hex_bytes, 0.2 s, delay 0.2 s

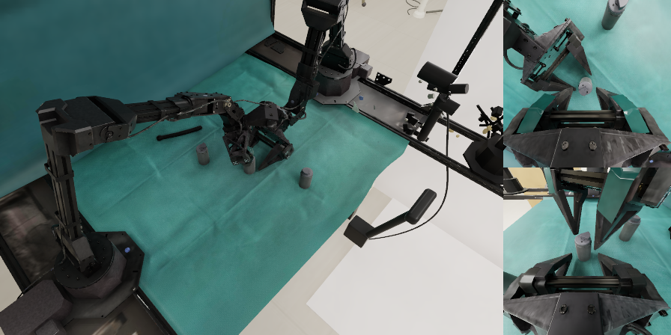R 1 751 592, -63 36 -69, -74 1 68, 60. L -12 703 579, 30 95 2, 4 0 -100, 53. Camera 775, 0 80 60, 100 0 0

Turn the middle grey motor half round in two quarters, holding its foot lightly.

81C7F78387FE80B8013107FC80582E7FF7FC7F949E
